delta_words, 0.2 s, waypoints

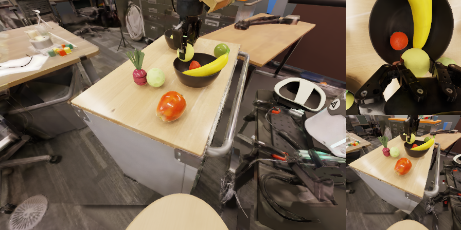R 44 219 483, -1 100 0, -56 0 -83, 48. Camera 310, -1 75 67, 100 1 0

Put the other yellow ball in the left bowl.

R left 1 down 16 near 4 tipaway 0 close 39
